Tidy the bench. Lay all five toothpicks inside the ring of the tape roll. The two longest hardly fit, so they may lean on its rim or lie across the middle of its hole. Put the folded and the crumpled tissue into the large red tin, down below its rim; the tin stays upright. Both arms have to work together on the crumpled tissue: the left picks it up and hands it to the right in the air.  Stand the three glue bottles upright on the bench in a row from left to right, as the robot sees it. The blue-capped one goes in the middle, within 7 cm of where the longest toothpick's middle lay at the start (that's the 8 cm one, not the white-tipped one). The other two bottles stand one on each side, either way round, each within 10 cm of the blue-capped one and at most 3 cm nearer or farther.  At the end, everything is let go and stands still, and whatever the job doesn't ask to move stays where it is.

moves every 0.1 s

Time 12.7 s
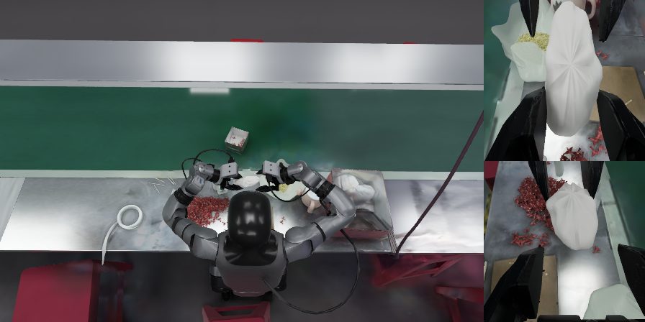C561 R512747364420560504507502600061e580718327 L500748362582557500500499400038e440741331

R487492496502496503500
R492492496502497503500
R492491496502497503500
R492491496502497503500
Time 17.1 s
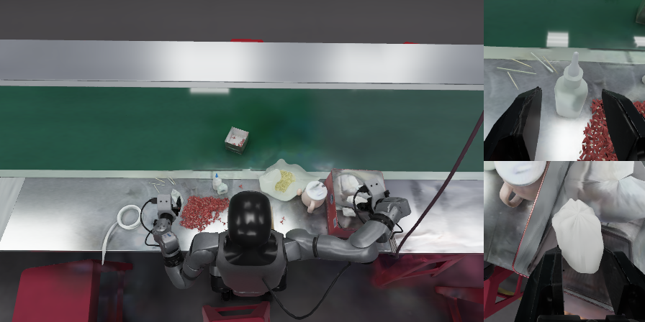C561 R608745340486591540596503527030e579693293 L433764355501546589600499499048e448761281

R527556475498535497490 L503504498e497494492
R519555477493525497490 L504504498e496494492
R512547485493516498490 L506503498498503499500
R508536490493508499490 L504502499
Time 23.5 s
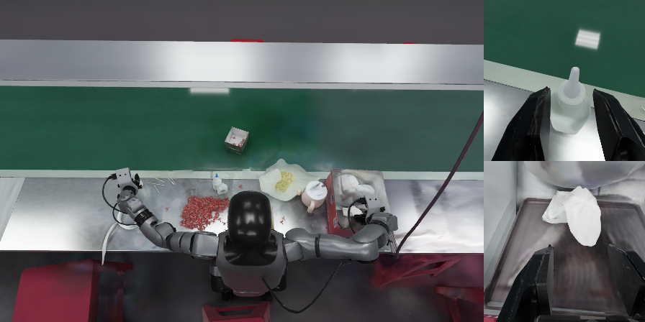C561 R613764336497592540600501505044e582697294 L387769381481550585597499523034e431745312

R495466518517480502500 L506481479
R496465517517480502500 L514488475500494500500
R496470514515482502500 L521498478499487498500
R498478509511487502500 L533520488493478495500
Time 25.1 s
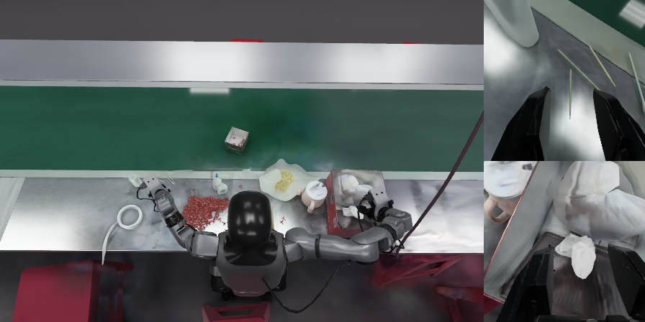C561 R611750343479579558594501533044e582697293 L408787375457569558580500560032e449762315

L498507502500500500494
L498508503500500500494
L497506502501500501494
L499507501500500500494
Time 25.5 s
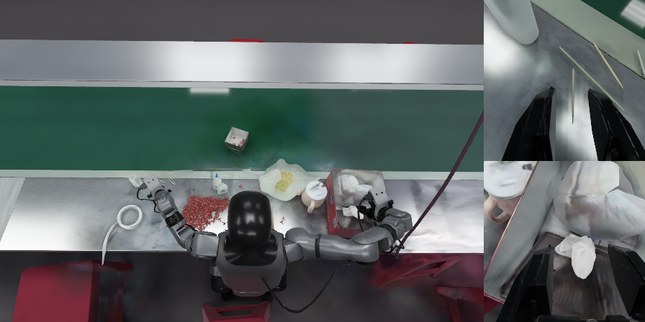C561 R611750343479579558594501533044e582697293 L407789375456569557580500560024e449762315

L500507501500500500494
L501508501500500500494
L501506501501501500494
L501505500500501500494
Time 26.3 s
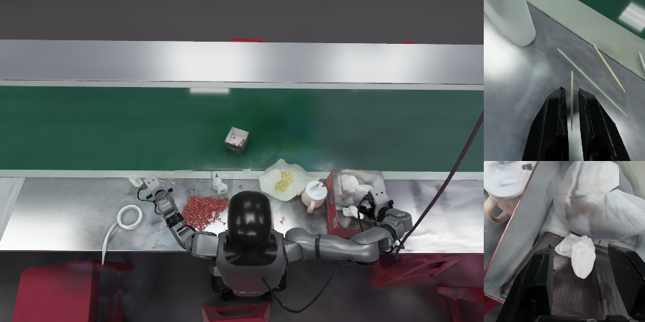C561 R611750343480579558595501533044e582697293 L407791376456568559580500560008e449763314

L501493496498500499495
L499482494499500499495
L488469483501502501500
L476457477506504503500
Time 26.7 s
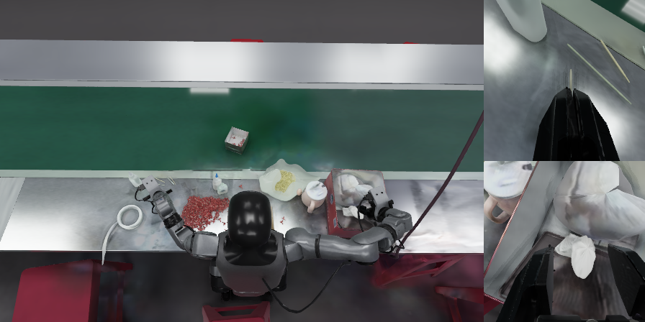C561 R611750343480579558595501533044e582697293 L405786371457570557581502559001e446761312

L467460463507505503500
L466469455506506501500
L466479451504503499500
L467482453502501498500
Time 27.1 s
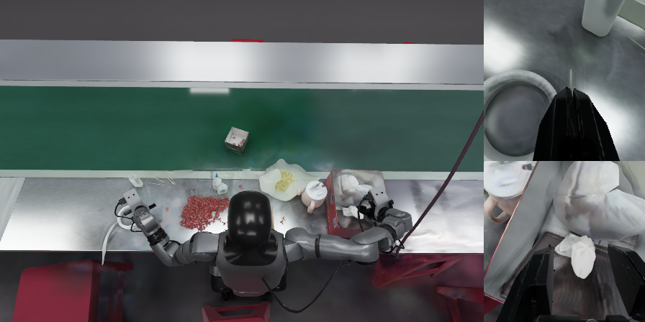C561 R611750343480579558595501533044e582697293 L393780353460571558583502555001e437756298

L473494461500499496500
L476502467499499497500
L485510482499499497500
L489512492499499499500
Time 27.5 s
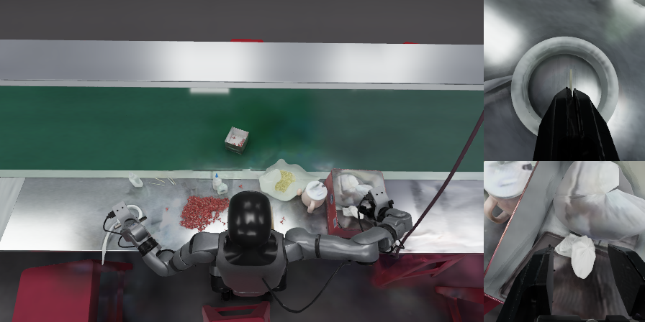C561 R611750343480579558595501533044e582697293 L387784342464576554583499556001e434752291

L493511500500500500500
L494510501499500501500
L495503501
L495498501
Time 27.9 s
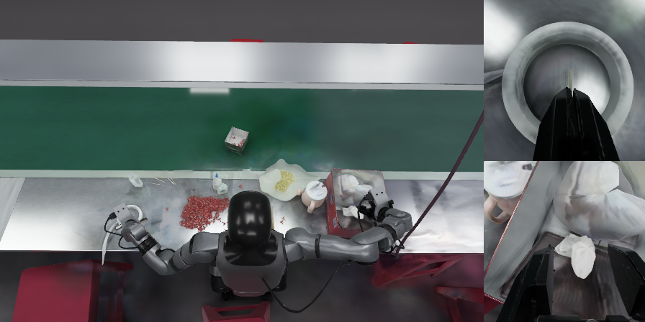C561 R611750343480579558595501533044e582697293 L387789342466578552583499556001e434752292

L495494501
L495494501502500502500
L495493501502500502500
L495493501502500502500
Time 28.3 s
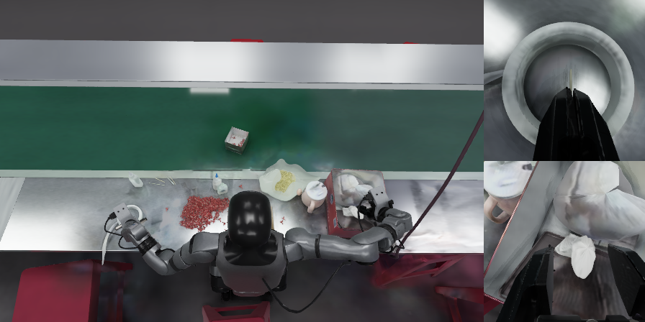C561 R611750343480579558595501533044e582697293 L386789342465578553583499556001e434752292

L495494501
L496495500
L497497500
L499498500
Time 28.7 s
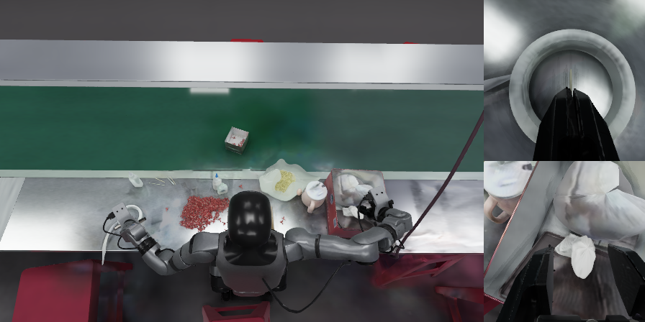C561 R611750343480579558595501533044e582697293 L385787342464577553583499556001e434752292

hold
hold
hold
L500500500500500500529
L500500500500500500529
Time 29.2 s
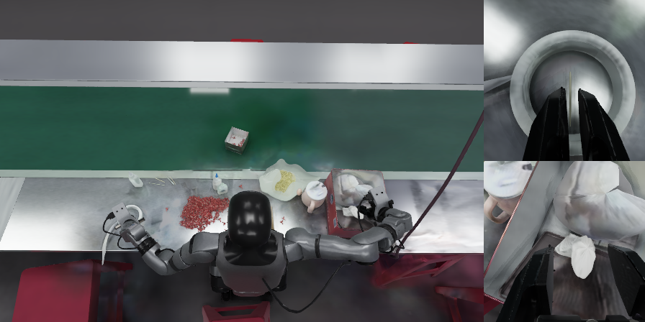C561 R611750343480579558595501533044e582697293 L385787342464577553583499556017e434752292

L500488501502500501520
L501477502504499503500
L505472518507494505500
L509474533509490506500
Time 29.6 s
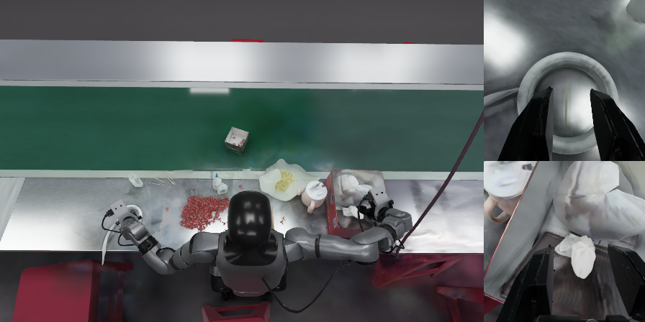C561 R611750343480579558595501533044e582697293 L386780347459571557581500559028e435753295

L516486550508484504500
L518495556505480505500
L525506560498478500500
L530511558491478496500
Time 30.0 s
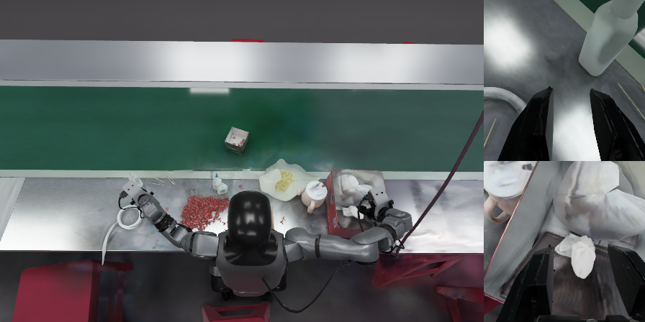C561 R611750343480579558595501533044e582697293 L393777368445566551563494577028e445758317

L533514553486481489500
L536518548483483485500
L530520538486487486500
L527523532488491488500
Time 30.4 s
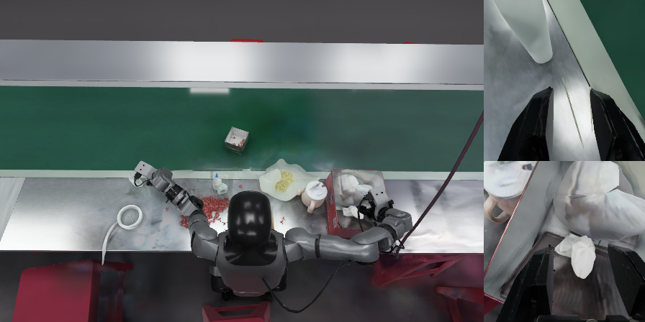C561 R611750343480579558595501533044e582697293 L403781382448580530546497589028e453747338

L517520520493496494500
L510514514497499499500
L506506509
L503498509
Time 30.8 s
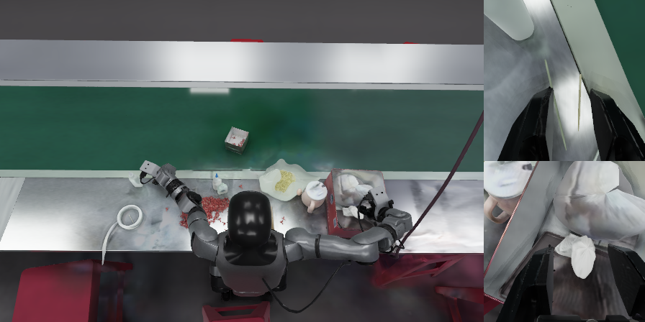C561 R611750343480579558595501533044e582697293 L407789385452585521540500592028e452742340

L503494508500502502500
L503493508500503502500
L502492508501503502500
L502491510501503502500
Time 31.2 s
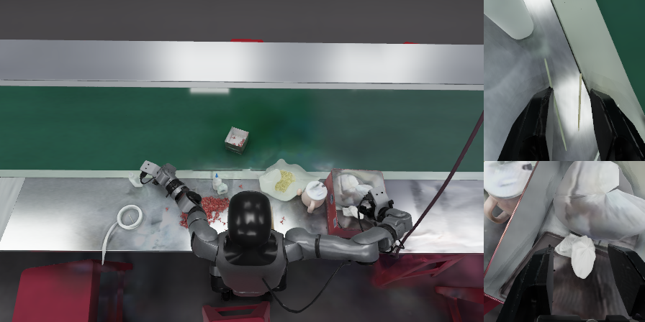C561 R611750343480579558595501533044e582697293 L407789386452585521541500591028e452742340

L502493508501502502500
L502496505
L501498502
hold
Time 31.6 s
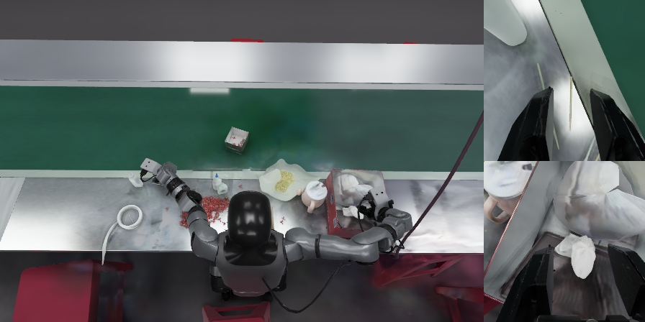C561 R611750343480579558595501533044e582697293 L407787387451584522542500591028e453741341

hold
hold
L501503500500500500495
L501506500500499500495
L500508499500499500494
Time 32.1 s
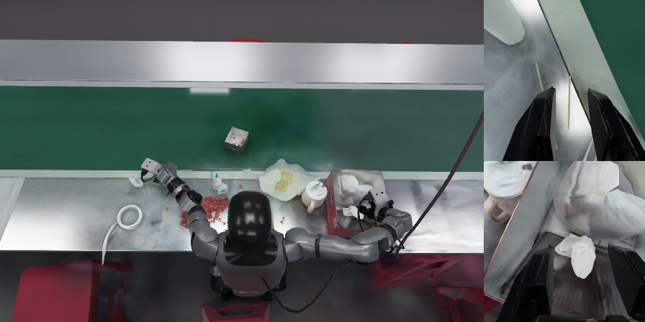C561 R611750343480579558595501533044e582697293 L407788388451584522542500591024e453742341

L500510499500499500494
L499510498500499500494
L499510499500499500494
L498508498500500500494
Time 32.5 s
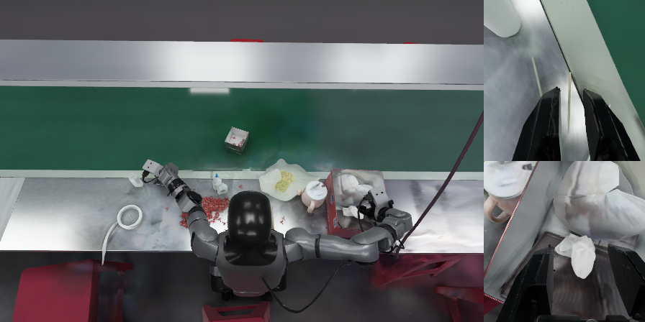C561 R611750343480579558595501533044e582697293 L408790388451584522541500591016e452742340

L498505498500500500494
L500505497499500499494
L500505496498500499495
L500505496498500499495
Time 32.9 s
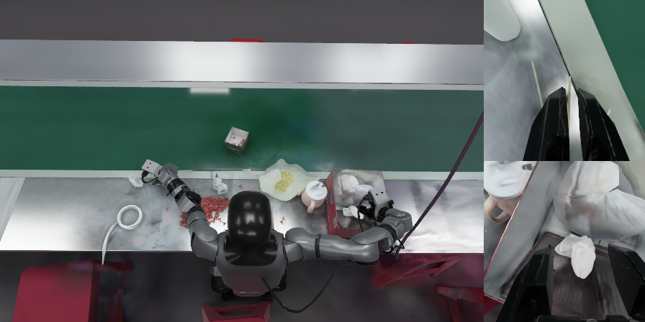C561 R611750343480579558595501533044e582697293 L407790388451584523541500591007e452742340

L501505497499500499495
L500493495499501500495
L500481493499502501500
L492468483504511508500
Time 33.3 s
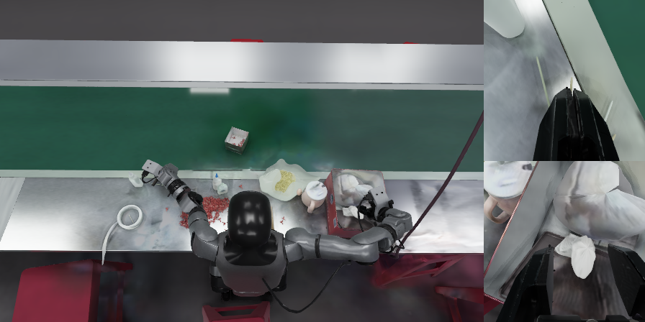C561 R611750343480579558595501533044e582697293 L407788386451584523544501590001e453745338

L484458475509519514500
L479458466514527517500
L479457466517532516507
L475468459512529510500
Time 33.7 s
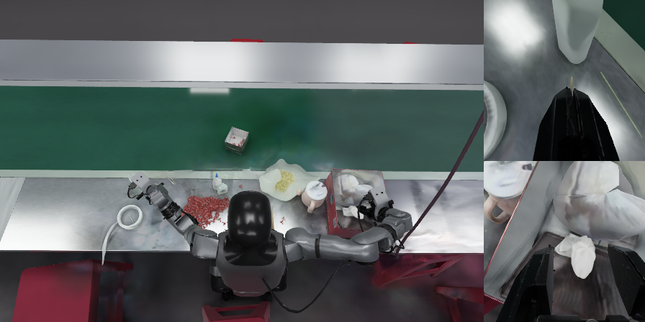C561 R611750343480579558595501533044e582697293 L397779369446572544566503575001e446756322

L475476457507526502500
L472489455500518494500
L468497452495512490500
L471507460494507489500
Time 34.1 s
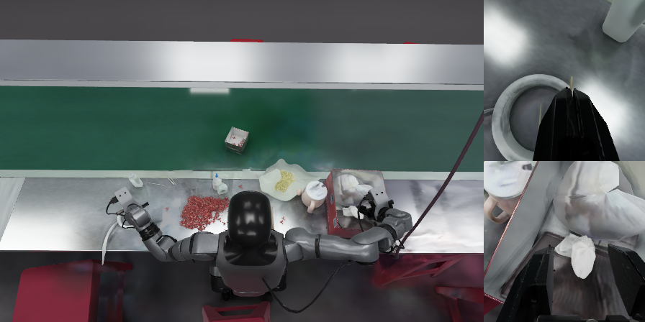C561 R611750343480579558595501533044e582697293 L387778352461577550581503558001e432750302

L475513466493504490500
L484518481496501493500
L489519489497500496500
L493517495498499498500
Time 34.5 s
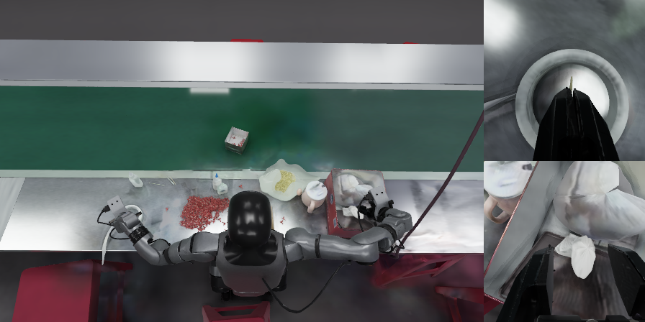C561 R611750343480579558595501533044e582697293 L383786345471584546583499555001e429744299

L493513496
L493505497
L493499498
L494495498
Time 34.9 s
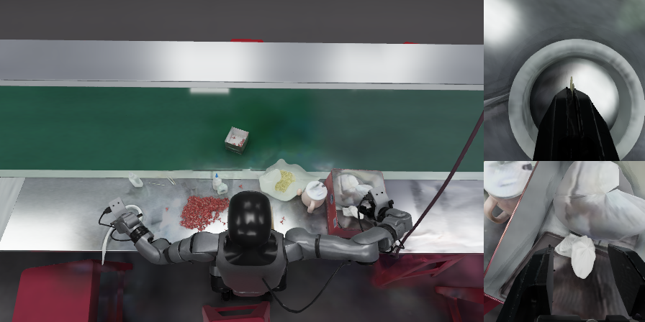C561 R611750343480579558595501533044e582697293 L383789345472585544583499555001e429745300

L494494498
L494494498
L494493498
L494494499
L496495499
